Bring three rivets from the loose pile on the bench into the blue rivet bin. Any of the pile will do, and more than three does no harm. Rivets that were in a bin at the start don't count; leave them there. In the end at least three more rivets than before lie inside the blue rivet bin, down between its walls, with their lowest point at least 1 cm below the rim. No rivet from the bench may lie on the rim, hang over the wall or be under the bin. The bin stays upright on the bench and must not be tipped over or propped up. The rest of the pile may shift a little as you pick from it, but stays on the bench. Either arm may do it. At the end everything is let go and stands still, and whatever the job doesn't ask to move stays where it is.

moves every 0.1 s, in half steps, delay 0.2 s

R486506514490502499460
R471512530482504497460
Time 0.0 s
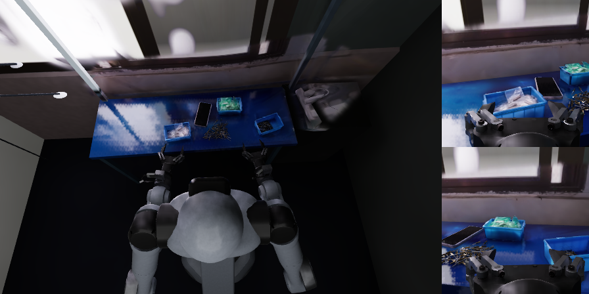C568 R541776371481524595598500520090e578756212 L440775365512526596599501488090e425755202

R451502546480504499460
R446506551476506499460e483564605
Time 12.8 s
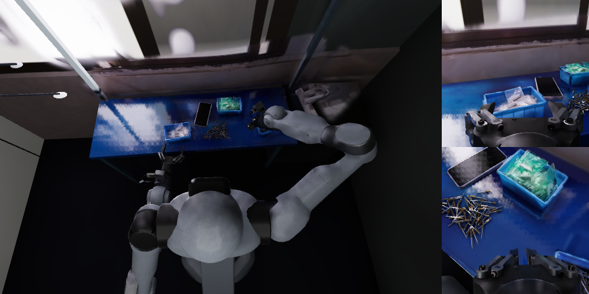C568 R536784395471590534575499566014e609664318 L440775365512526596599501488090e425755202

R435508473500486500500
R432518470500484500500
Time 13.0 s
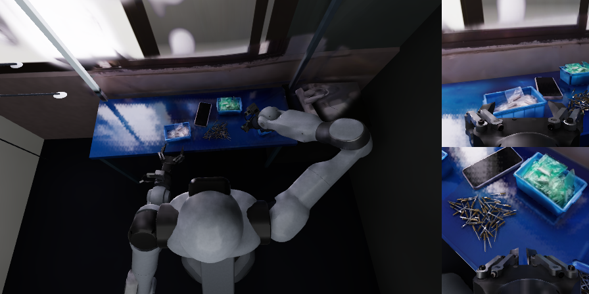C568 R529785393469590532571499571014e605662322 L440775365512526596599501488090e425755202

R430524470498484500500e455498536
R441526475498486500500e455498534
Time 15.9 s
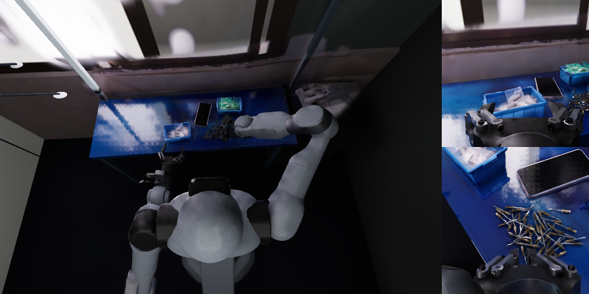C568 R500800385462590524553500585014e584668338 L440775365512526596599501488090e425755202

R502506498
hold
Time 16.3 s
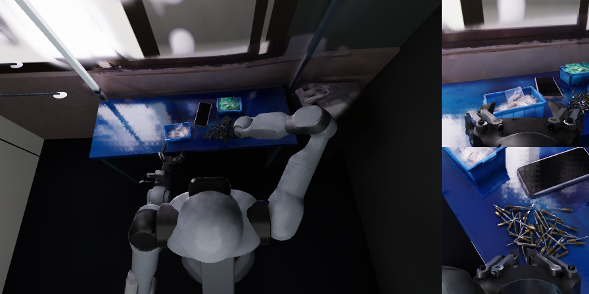C568 R500801385462590523553500585014e584669339 L440775365512526596599501488090e425755202

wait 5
R500500500500500498487
R500500500500500498487
R500500500500500500493
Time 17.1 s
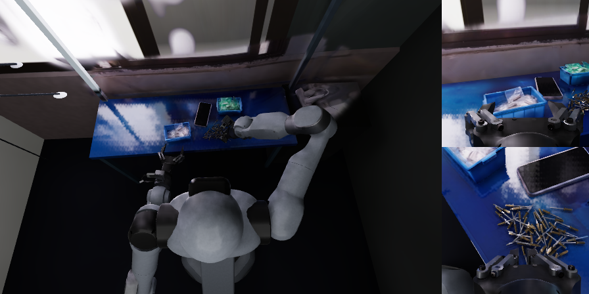C568 R500802385463590524553500585011e584669339 L440775365512526596599501488090e425755202

hold
hold
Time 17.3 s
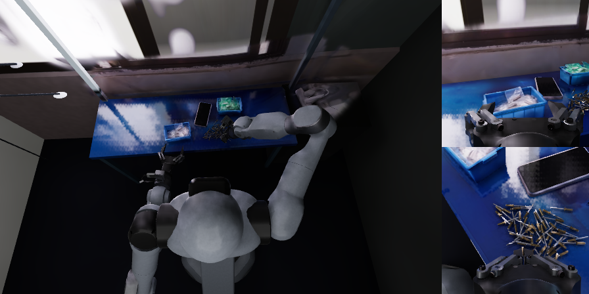C568 R500802384463590524553500585003e583669339 L440775365512526596599501488090e425755202

hold
R510472503500506500498
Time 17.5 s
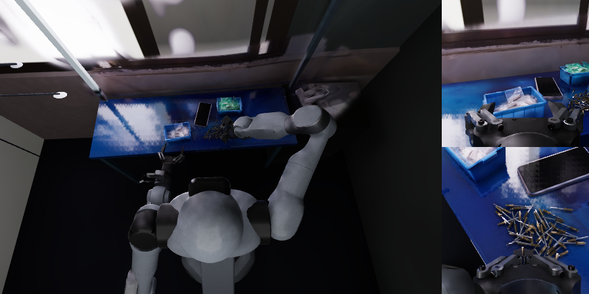C568 R500802384463590524553500585003e584669339 L440775365512526596599501488090e425755202

R519444507500512500499
R544420518502518500499
R563414525502520500499
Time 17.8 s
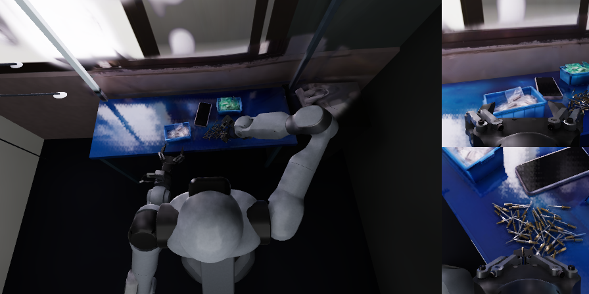C568 R502799385464590524556500583003e585667338 L440775365512526596599501488090e425755202

R544448518502512500499
R513484506
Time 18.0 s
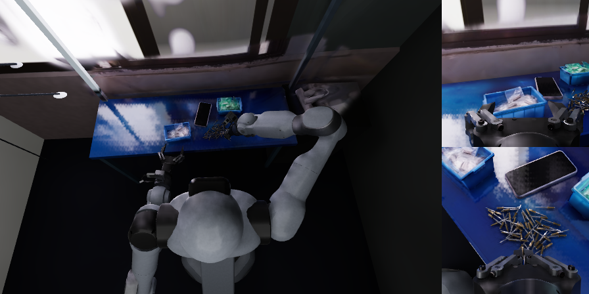C568 R507791387466590527561500579003e590662334 L440775365512526596599501488090e425755202

R499502494
hold
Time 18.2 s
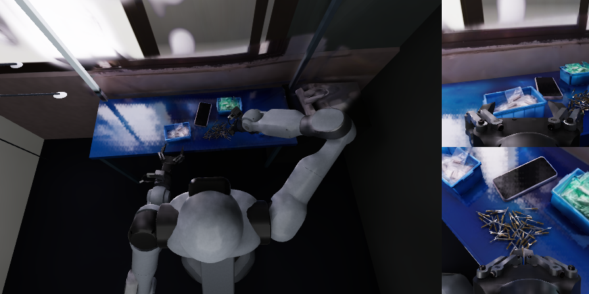C568 R510786389467590529564499577003e593660330 L440775365512526596599501488090e425755202

hold
hold
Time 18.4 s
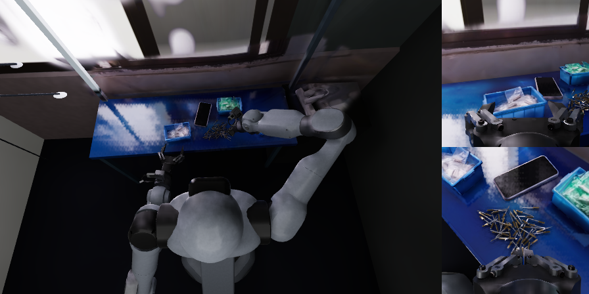C568 R510786388467590529564499577003e593660330 L440775365512526596599501488090e425755202

R527496508500506500499
R556492518500512500499
R573488524500516500499
R550490519500510500499
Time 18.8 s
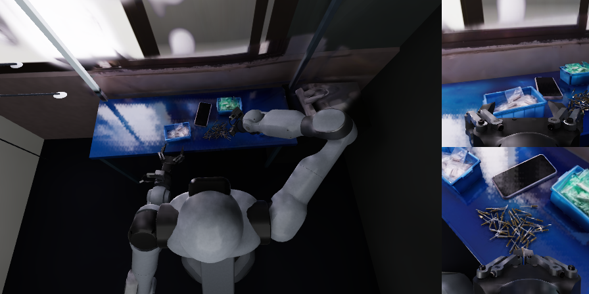C568 R514786389467590529566500575003e595660329 L440775365512526596599501488090e425755202

R550494521500510500499
R561498523502512500499
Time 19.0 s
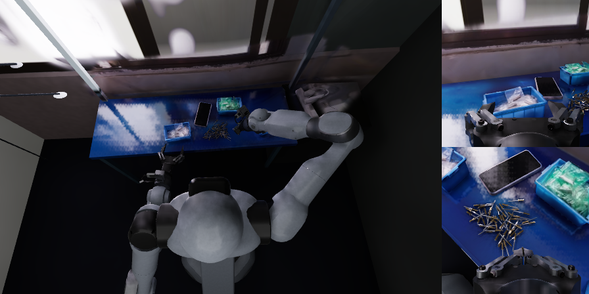C568 R520785391469590531570500572003e598659326 L440775365512526596599501488090e425755202

R577498529502516500499e521492477
R552498519500510500499e508488487
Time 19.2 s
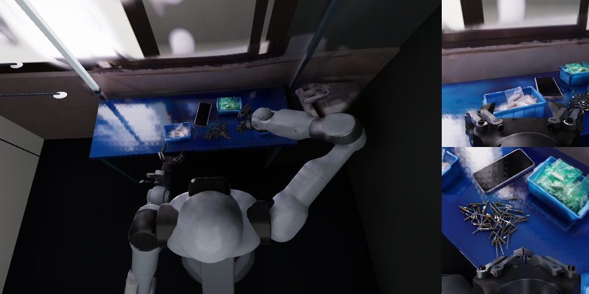C568 R525785392470590531572500569003e600659324 L440775365512526596599501488090e425755202

R551496523502510500499
R563496525502512500499
